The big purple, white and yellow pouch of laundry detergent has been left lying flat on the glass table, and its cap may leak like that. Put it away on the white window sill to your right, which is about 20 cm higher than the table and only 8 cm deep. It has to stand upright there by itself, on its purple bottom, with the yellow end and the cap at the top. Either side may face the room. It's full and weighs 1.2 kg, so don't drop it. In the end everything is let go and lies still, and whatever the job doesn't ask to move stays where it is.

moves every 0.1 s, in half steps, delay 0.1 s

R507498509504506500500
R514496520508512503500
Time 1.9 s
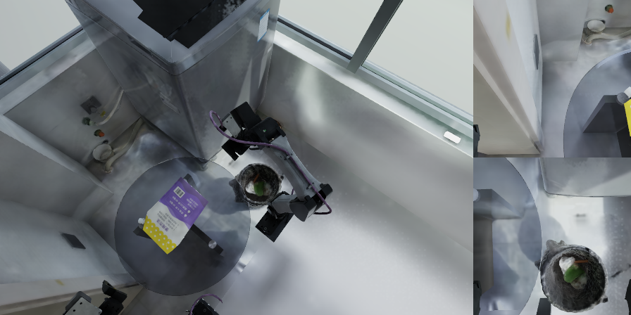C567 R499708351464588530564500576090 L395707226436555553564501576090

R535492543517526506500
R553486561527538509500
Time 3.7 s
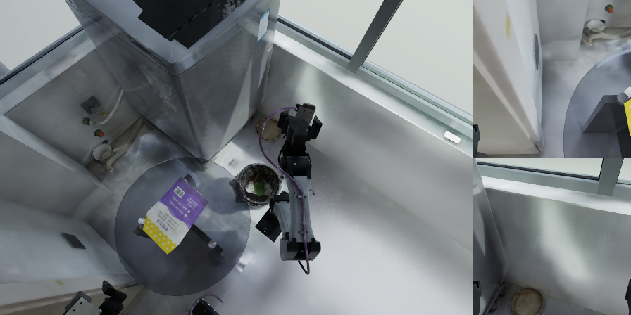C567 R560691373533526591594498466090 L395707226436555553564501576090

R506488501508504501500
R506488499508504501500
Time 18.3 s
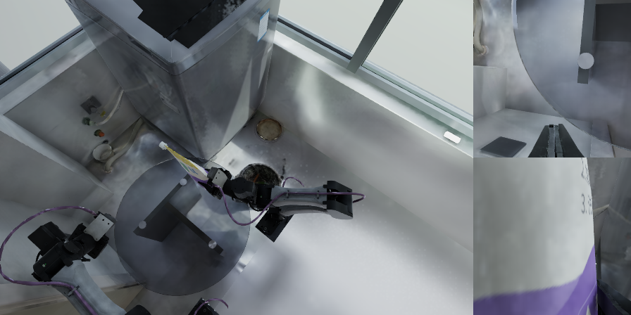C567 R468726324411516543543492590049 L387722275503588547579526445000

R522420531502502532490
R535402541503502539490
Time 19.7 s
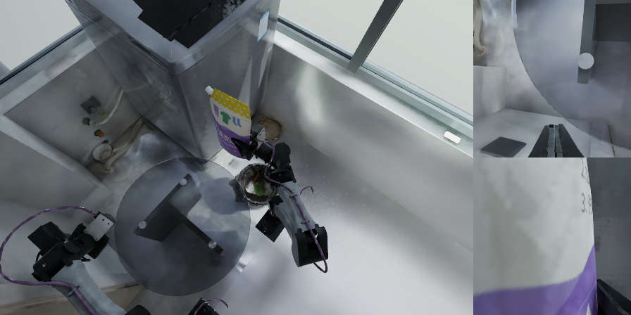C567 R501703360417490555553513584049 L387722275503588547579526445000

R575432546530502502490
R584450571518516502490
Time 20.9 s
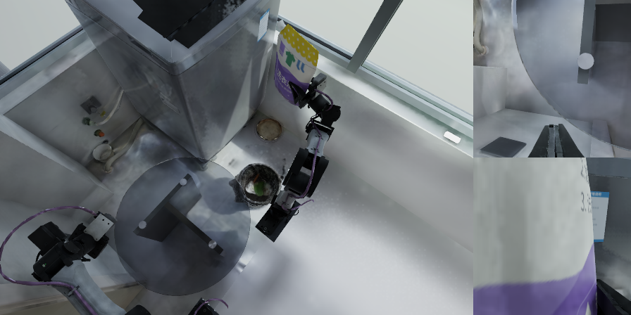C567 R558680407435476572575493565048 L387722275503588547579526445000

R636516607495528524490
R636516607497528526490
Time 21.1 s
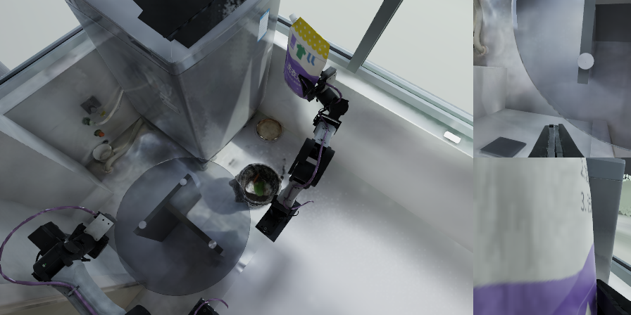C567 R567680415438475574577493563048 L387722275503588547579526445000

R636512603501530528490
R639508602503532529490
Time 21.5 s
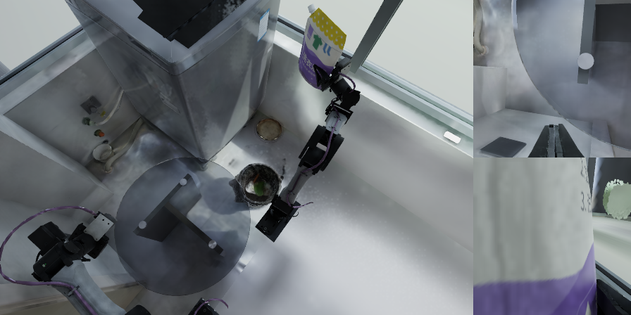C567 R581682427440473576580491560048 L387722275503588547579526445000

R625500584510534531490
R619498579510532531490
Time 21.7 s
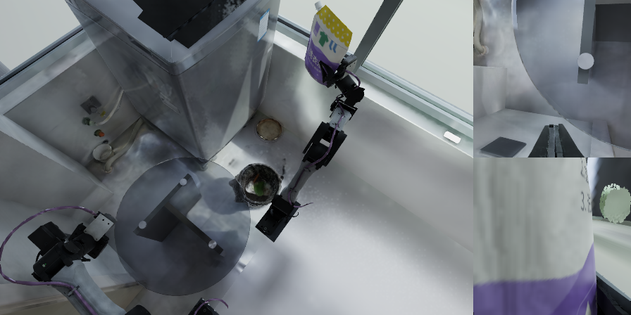C567 R589684433441471575580487558048 L387722275503588547579526445000

R615502579508530533490
R615506579504530537490
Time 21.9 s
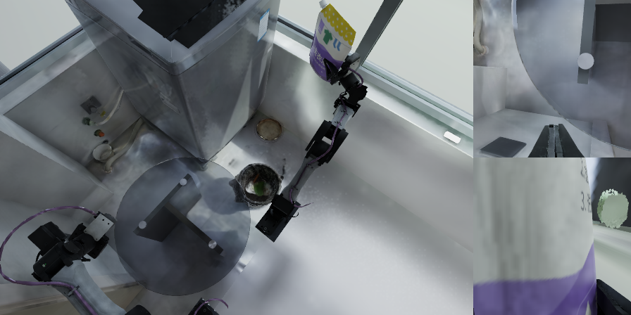C567 R594685437441470575580482557048 L387722275503588547579526445000

R611514578497528540490
R609524578490528545490
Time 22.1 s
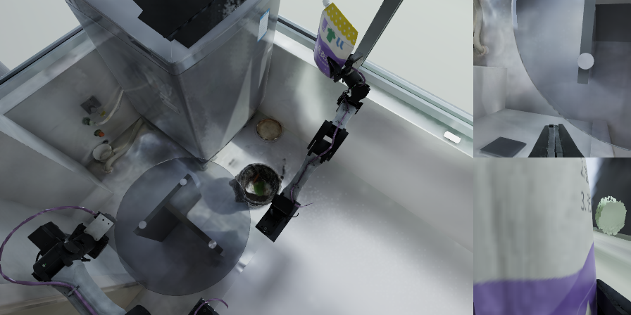C567 R597686440440468574580478556048 L387722275503588547579526445000

R600524571486526549490
R593524564484526550490
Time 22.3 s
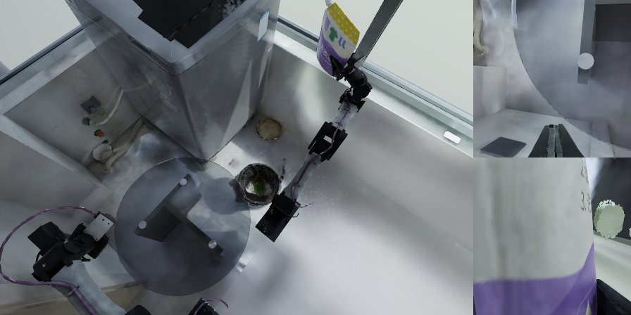C567 R600687443440468573580476555048 L387722275503588547579526445000

R582516554484526550490
R573506545486526549490
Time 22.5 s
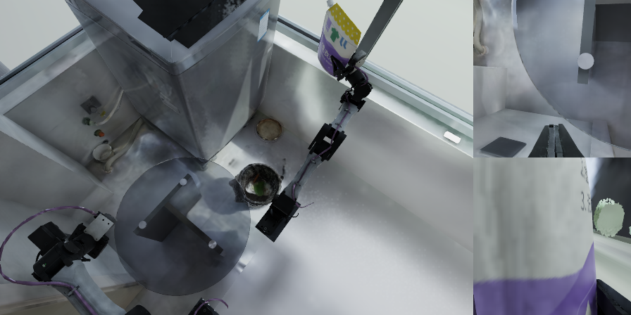C567 R602690445441468574581479555048 L387722275503588547579526445000

R568496539488526547490
R564490536491526543490
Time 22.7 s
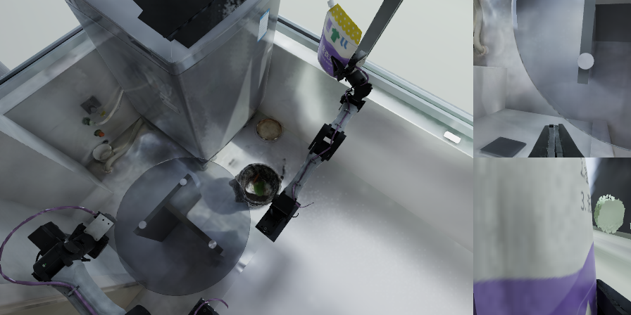C567 R603691446441469575581481556048 L387722275503588547579526445000

R564490534491526543490
R564490536493526543490
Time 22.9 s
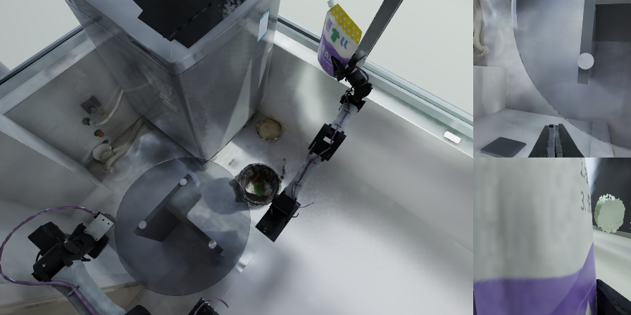C567 R603691446441469575581482556048 L387722275503588547579526445000

R562488534493526541490
R561486530495526538490
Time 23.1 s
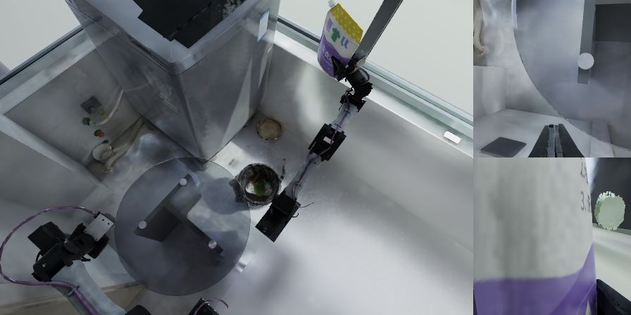C567 R603692446442469576581485556048 L387722275503588547579526445000

R555484527500524534490
R548484520503522529490
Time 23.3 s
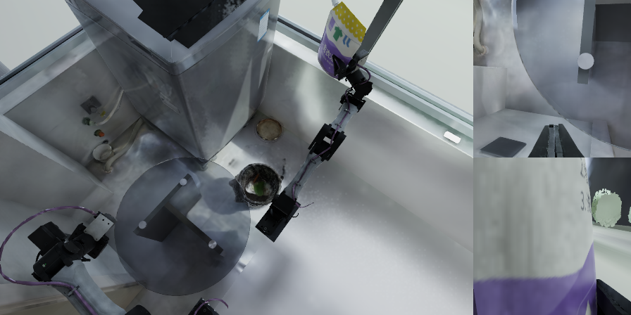C567 R605692448446469578583491555048 L387722275503588547579526445000

R539482513505520521490
R527484507506516513490
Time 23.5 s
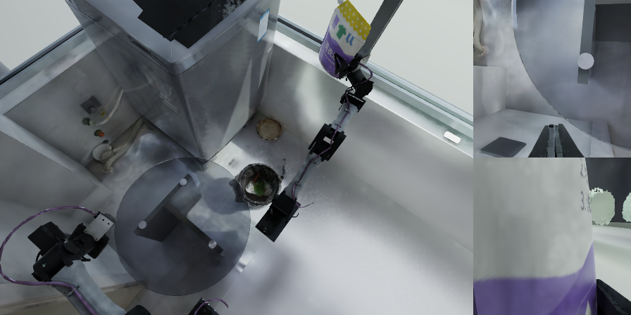C567 R608692449450467580586497552048 L387722275503588547579526445000

R518484502507512507490
R506480497508506501490
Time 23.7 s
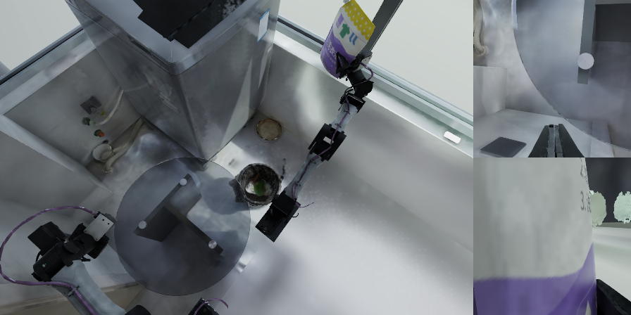C567 R611693451456465583588503548048 L387722275503588547579526445000

R497474490511502495490
R489474489509500491490
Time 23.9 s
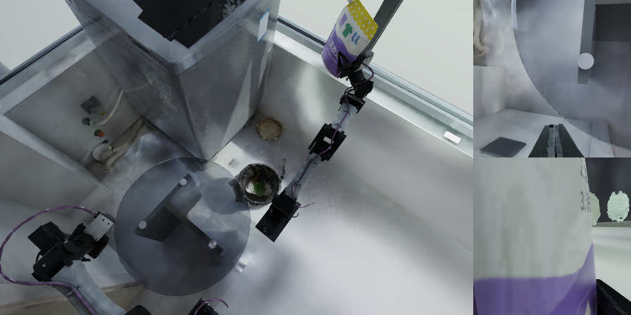C567 R613693452460464584589506545048 L387722275503588547579526445000

R485478488509498489490
R483478488507496489490
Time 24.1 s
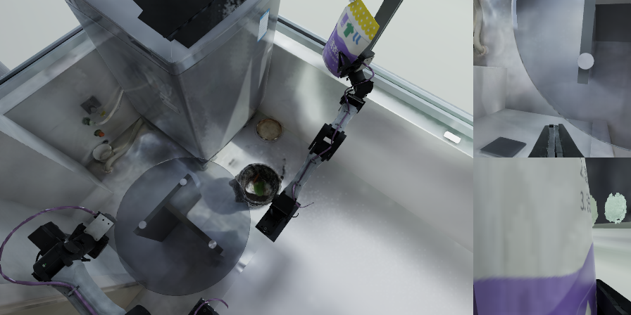C567 R613693452460464584589506545048 L387722275503588547579526445000

R483480488507496489490
R485480490507496491490
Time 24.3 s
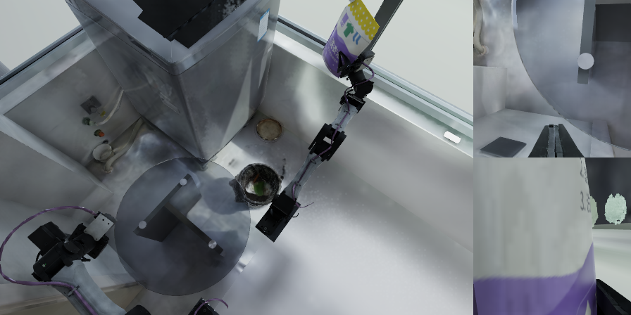C567 R613693451460463584589505545048 L387722275503588547579526445000

R485484492505496493490
R489486493503496492490
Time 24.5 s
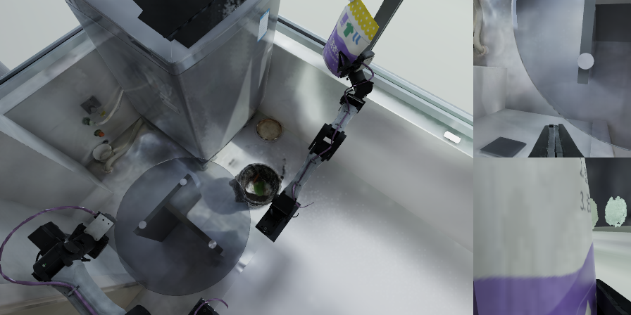C567 R612692451460462583589503545048 L387722275503588547579526445000

R491492495501496494490
R492494497
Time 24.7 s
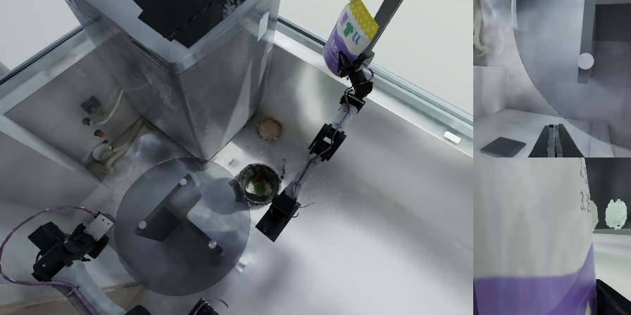C567 R612691450459462583589501545048 L387722275503588547579526445000

R494498499
R498504502
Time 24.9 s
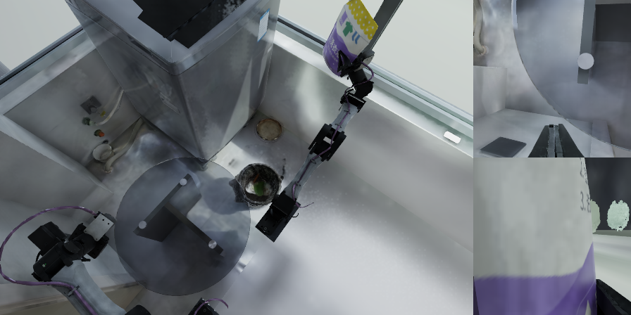C567 R611690450457462582589499546048 L387722275503588547579526445000

R501506504
R504504502
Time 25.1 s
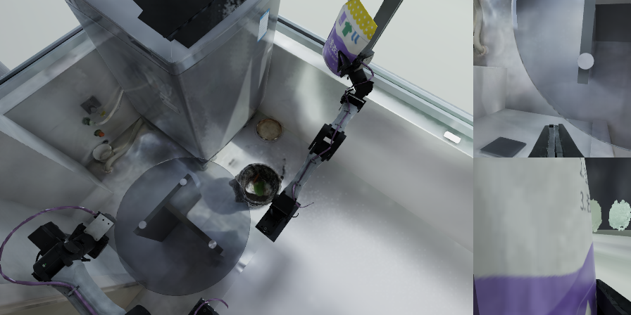C567 R611690450456462582588498547048 L387722275503588547579526445000

R504504502
R503504504
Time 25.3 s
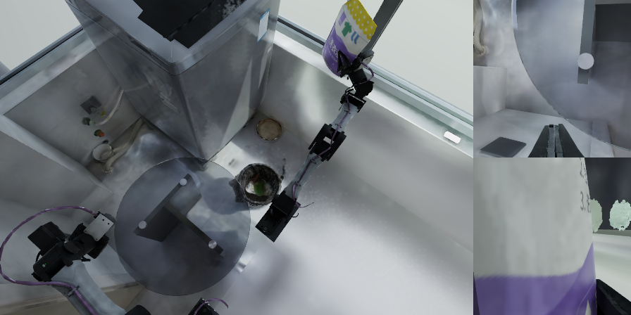C567 R610690450456462582588498547048 L387722275503588547579526445000

R503506504
R503504504
R504504502
R504504502
R504502502
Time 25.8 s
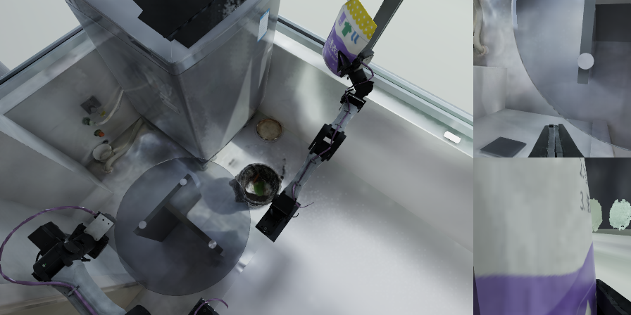C567 R611690450456463582588499547048 L387722275503588547579526445000

R502502502
hold
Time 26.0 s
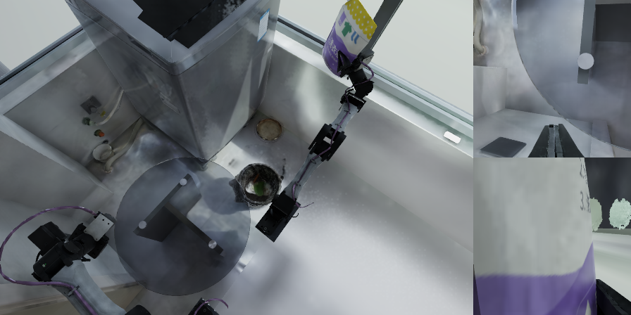C567 R611690450456463582588499547048 L387722275503588547579526445000

hold
hold
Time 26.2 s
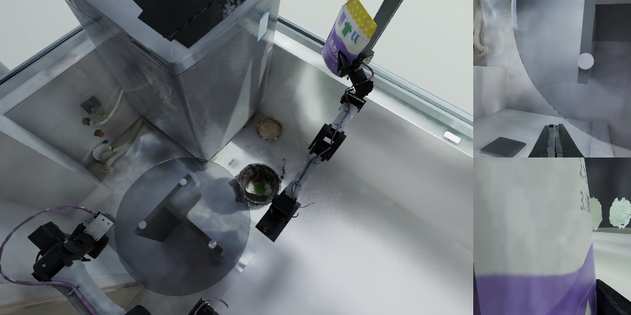C567 R611690450456463582588500547048 L387722275504588547579526445000

hold
R504508500
R506514503
R509530505498502500490
R513546508498504500490
R517558510496504498490
R519572512494504499490
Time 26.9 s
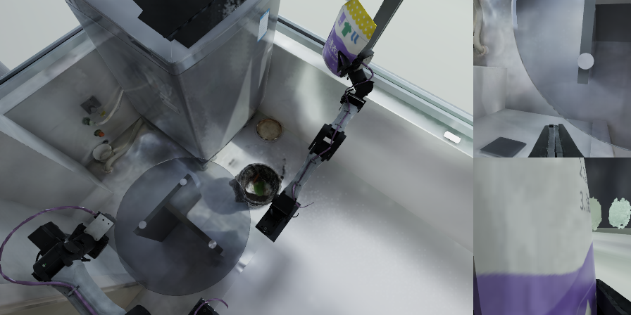C567 R611691450457463582589499546048 L387722275504588547579526445000

R520572515
R520580517494502501490
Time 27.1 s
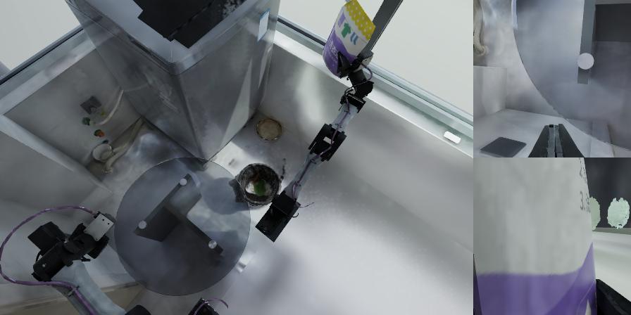C567 R611692450457464583589498546048 L387722275504588547579526445000

R522584519494500501490
R522590521492500503490
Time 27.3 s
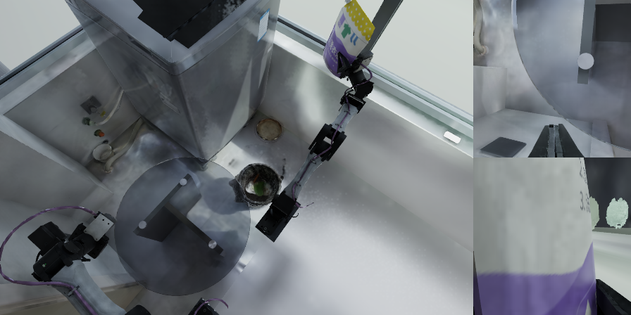C567 R612693451457464583589497545048 L387722275504588547579526445000

R520584519492500501490
R516574514492500503490
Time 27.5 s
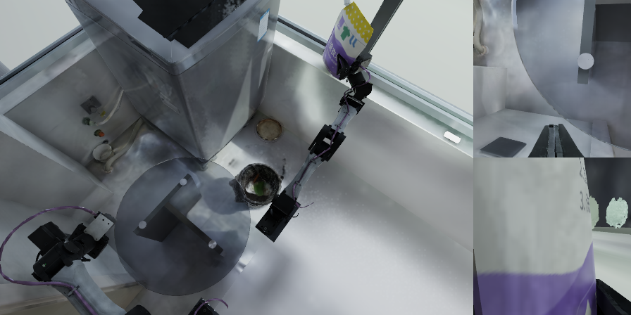C567 R613697452457464583589498545048 L387722275504588547579526445000

R511564509494500501490
R507558507
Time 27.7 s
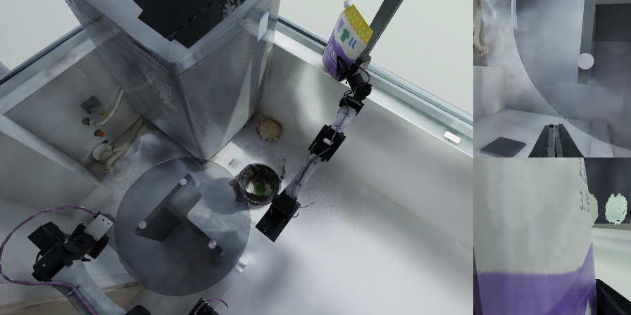C567 R614700452458465584590500545048 L387722275504588547579526445000

R507558507
R507562507
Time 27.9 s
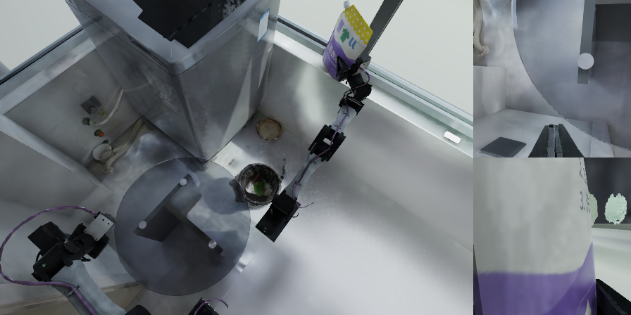C567 R614700452458465584590499544048 L387722275504588547579526445000

R507564507
R507566507494498499490
R507566507494498499490
R507564507494498499490
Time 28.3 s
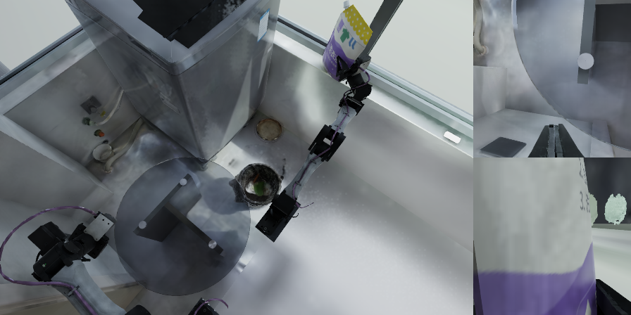C567 R614700452458465584590499544048 L387722275504588547579526445000

R507564507494498501490
R507566507494498501490
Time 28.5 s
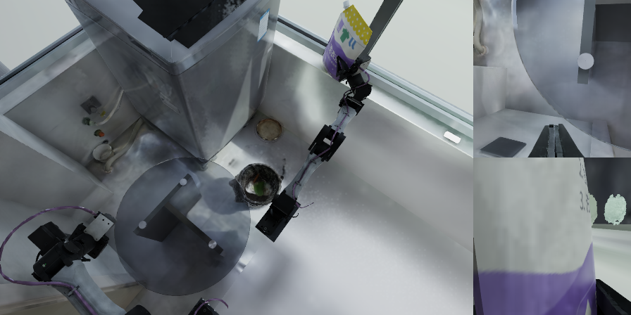C567 R614700452458465584590498544048 L387722275504588547579526445000

R507562507494498501490
R505552507494498501490
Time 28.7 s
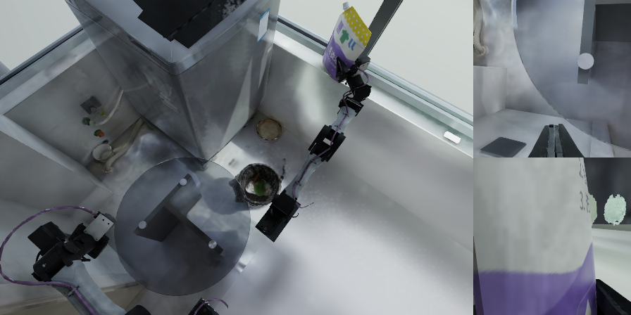C567 R614703452458465584590497544048 L387722275504588547579526445000

R505538507494498503490
R505538509491498505490
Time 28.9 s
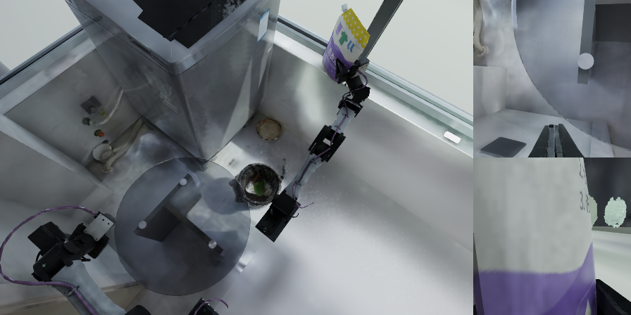C567 R614703452457465583590496544048 L387722275504588547579526445000

R507538509489498507490
R507536509489498507490
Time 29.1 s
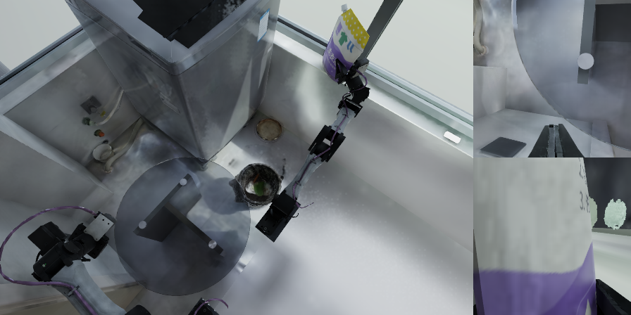C567 R613703452457464583590495544048 L387722275504588547579526445000

R507536511487498506490
R507536511487498506490
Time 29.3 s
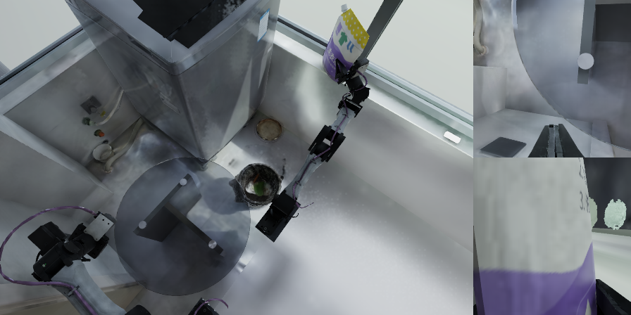C567 R613703452457464583590495544048 L387722275504588547579526445000

R507534509489498507490
R507534509489498507490
R507534509489498507490
R507534509489498507490
R507532509489498507490
R507532509489498507490
R505530509489498507490
R505530509489498507490
R505530509489498505490
R505530509489498505490
R505528509491498505490
R505526507491498505490
R503526506491498505490
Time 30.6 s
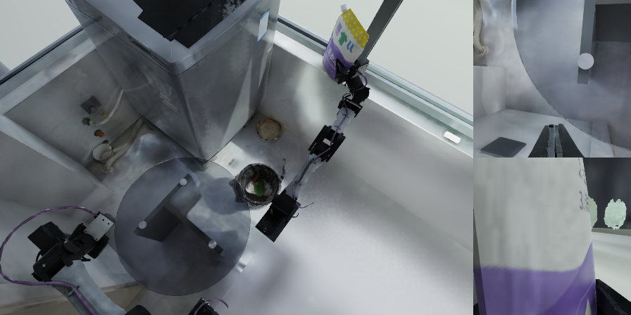C567 R614703452457464583590495544048 L387722275504588547579526445000

R503526506492498503490
R503526506494498503490
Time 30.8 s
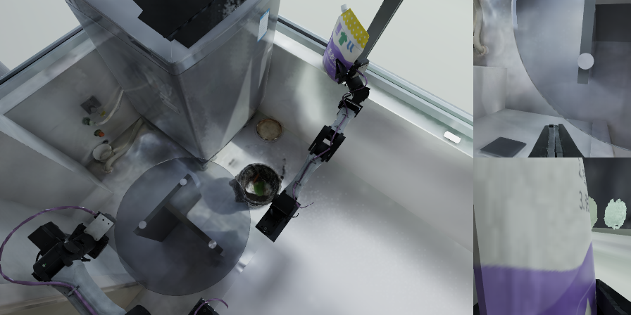C567 R614703452457464583590495544048 L387722275504588547579526445000

R503524506494498503490
R503524504494498503490
R503524504494498503490
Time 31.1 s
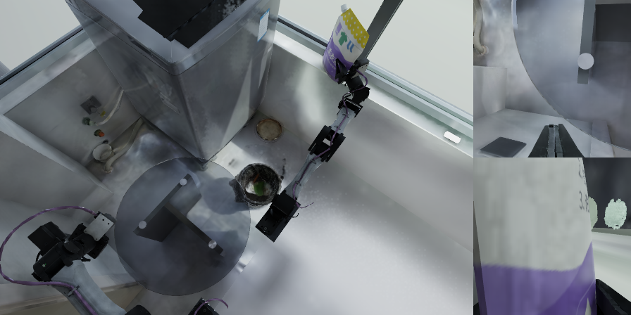C567 R614703452457464583590495544048 L387722275504588547579526445000

R503524506494498503490
R503524504494498503490
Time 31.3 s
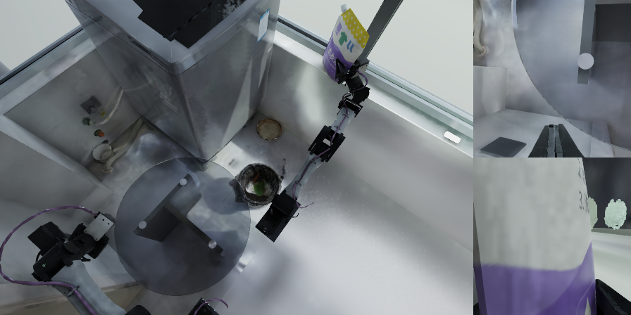C567 R614703452457464583590495544048 L387722275504588547579526445000

R501524504494498503490
R501524504494498503490
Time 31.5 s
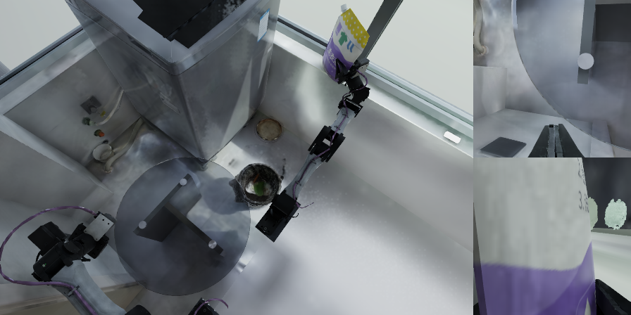C567 R614703452457464583590495544048 L387722275504588547579526445000

R501524504494500503490
R501524504494500503490
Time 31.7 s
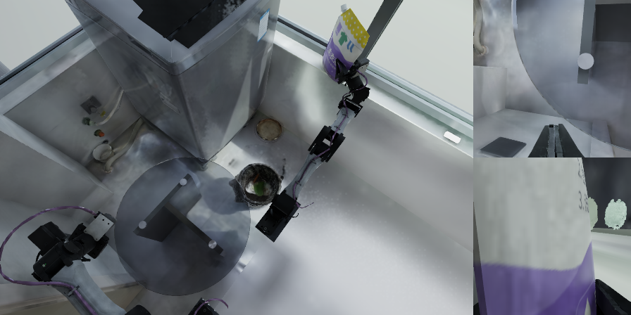C567 R614703452457464583590495544048 L387722275504588547579526445000

R501516504494500503490
R501508504496500501490
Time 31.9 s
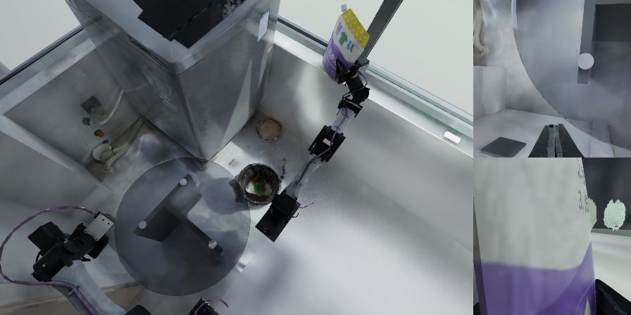C567 R614703452458463583590495544048 L387722275504588547579526445000

R501500504498500502535
R502492502500500502535
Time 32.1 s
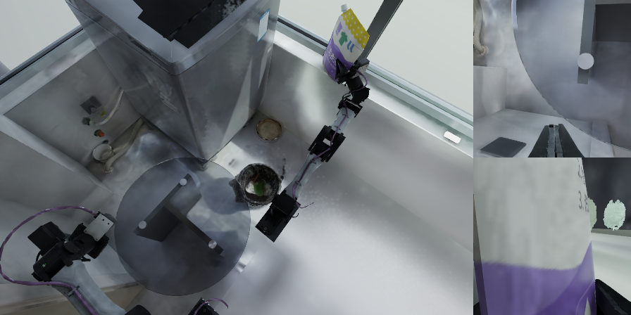C567 R614703452458464583590496544051 L387722275504588547579526445000

R502490502500500502529
R482452496509498493500
